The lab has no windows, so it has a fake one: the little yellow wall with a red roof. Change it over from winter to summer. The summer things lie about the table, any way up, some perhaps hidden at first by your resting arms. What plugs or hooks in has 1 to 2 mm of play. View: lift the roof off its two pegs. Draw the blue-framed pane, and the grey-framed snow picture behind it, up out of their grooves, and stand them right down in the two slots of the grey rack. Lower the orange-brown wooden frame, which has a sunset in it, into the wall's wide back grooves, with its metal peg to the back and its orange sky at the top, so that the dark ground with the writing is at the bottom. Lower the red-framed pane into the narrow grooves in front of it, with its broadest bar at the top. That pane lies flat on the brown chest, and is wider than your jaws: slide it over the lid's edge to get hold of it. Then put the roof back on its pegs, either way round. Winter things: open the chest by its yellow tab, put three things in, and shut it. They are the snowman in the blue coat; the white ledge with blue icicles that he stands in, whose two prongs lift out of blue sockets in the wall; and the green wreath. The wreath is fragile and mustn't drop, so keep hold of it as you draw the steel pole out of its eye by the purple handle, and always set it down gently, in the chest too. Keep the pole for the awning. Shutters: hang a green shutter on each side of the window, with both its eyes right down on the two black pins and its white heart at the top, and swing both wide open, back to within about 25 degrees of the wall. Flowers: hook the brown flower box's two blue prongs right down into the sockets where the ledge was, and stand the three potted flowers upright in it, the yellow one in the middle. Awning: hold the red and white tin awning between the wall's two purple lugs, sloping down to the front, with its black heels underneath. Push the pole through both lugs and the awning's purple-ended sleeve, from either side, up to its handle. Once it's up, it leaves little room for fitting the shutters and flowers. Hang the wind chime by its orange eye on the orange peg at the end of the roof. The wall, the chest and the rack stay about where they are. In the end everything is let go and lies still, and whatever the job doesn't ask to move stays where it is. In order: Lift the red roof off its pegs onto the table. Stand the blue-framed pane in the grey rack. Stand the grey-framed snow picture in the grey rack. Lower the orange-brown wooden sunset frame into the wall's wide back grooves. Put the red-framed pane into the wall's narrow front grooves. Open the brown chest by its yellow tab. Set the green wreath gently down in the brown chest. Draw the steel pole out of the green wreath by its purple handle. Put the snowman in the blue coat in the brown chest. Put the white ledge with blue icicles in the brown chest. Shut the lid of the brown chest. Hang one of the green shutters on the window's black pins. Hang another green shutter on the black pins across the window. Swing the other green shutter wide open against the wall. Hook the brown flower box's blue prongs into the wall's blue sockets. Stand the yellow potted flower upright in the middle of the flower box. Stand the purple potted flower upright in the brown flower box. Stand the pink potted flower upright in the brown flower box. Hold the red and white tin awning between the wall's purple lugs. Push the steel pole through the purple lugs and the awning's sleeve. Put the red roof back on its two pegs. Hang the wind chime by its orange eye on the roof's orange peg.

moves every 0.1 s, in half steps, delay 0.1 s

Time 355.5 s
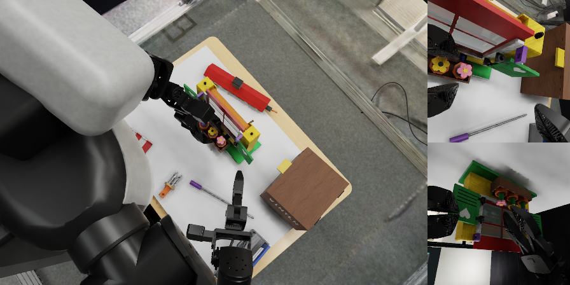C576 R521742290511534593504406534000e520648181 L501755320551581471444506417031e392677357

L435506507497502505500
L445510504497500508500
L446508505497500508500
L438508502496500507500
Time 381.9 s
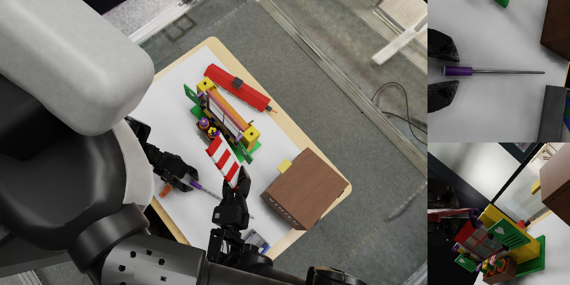C576 R520724290519524595421561501015e547636214 L486783283554578470451500413026e383684323

hold
hold
hold
hold
L498500499500500500476
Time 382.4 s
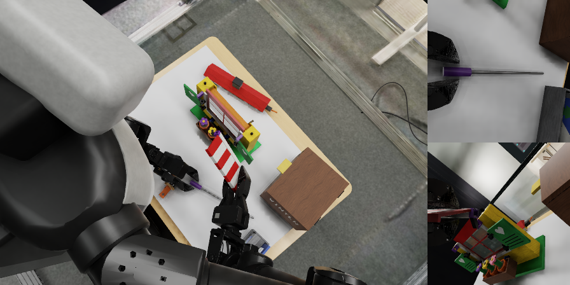C576 R520724290519524595421561501015e547636214 L486783283555578470452500413024e383684323

L500500500500500500476
L500500500500500500485
L500500500500500500487
L500502500500500500486
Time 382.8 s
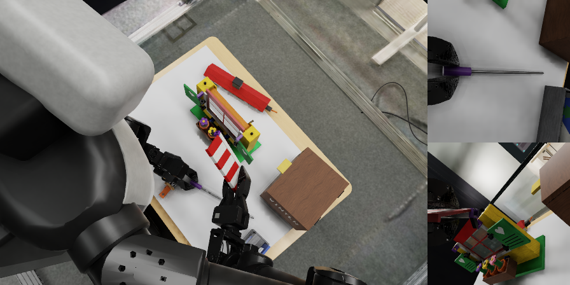C576 R520724290519524595421561501015e547636214 L486783283555578470452501413014e383684323

L500502500500500500486
L497500501
L497500501
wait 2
R496498509499502490490 L500474500
R493498522498504482490 L500448500
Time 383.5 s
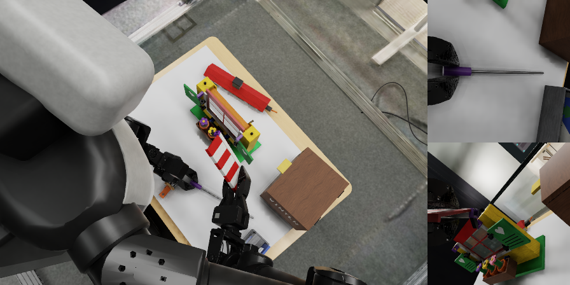C576 R520725290521523595424565501015e547637215 L485782284554579471452501412014e381683324

R482496534498506477490 L501440506501502496490
R480498537498508470490 L493446514504502493490
R476500537498508470490 L477466538512504489490
R476502537499506473490 L469478554517506485490
